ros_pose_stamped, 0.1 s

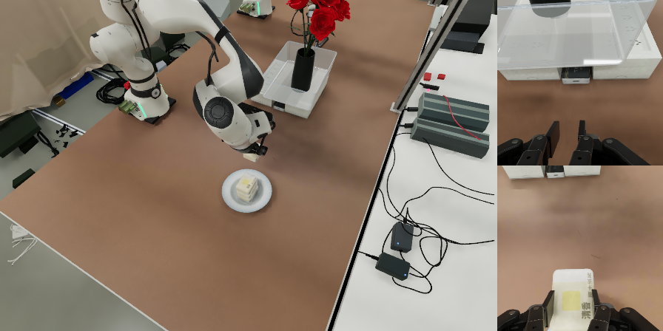R 571 -631 149, 0 48 -88, 100 0 0, 46. L 491 142 73, 1 -65 -76, -100 -2 1, 28. Camera 855 -1141 872, -30 50 -81, 87 49 -2
right_pose: {position: {x: 0.5711, y: -0.6305, z: 0.1487}, orientation: {x: -0.687, y: -0.683, z: -0.176, w: 0.177}}
right_gripper: {position: 0.0464}
left_pose: {position: {x: 0.4908, y: 0.1420, z: 0.0731}, orientation: {x: 0.672, y: -0.656, z: 0.243, w: 0.243}}
left_gripper: {position: 0.0275}

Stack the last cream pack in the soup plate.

right_pose: {position: {x: 0.5795, y: -0.6614, z: 0.1555}, orientation: {x: -0.676, y: -0.689, z: -0.181, w: 0.187}}
left_pose: {position: {x: 0.4908, y: 0.1418, z: 0.0730}, orientation: {x: 0.672, y: -0.656, z: 0.243, w: 0.244}}
left_gripper: {position: 0.0283}
